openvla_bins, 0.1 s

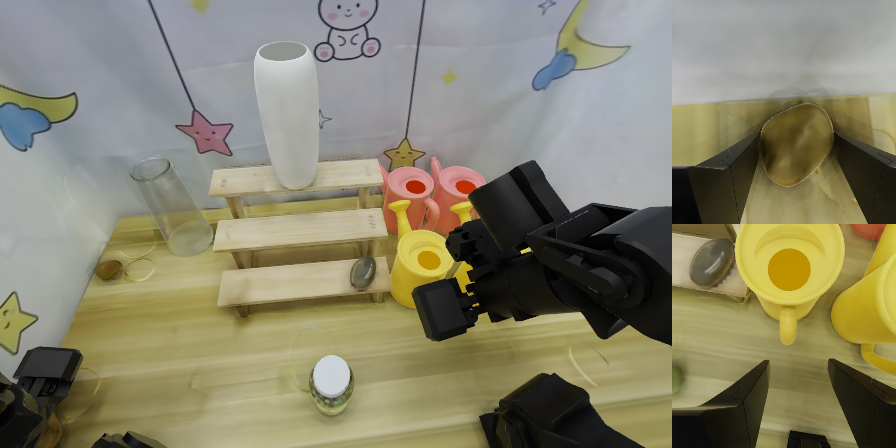R 180 106 428, -9 33 94, 96 -23 17, 45. L -420 294 425, -43 59 69, -5 -77 63, 52. Camera 532, -1 -64 -77

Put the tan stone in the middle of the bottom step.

128 128 128 128 128 128 138 128 123 122 128 128 128 35
